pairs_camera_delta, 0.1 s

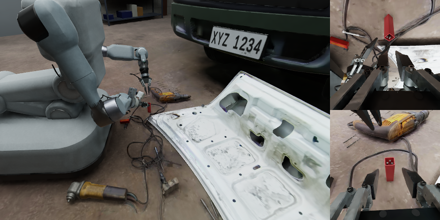R -136 -41 1324, 40 5 92, 87 29 -39, 43. L -129 -123 1335, 15 99 4, 97 -15 21, 14. Camera 829, 0 -81 -58

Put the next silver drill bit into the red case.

R: position x=-4 y=-9 z=-15 rotation rx=+0.2 ry=+0.1 rz=+0.0 grip=+1 | L: position x=-3 y=-9 z=+3 rotation rx=+1.3 ry=-0.4 rz=+0.5 grip=+1
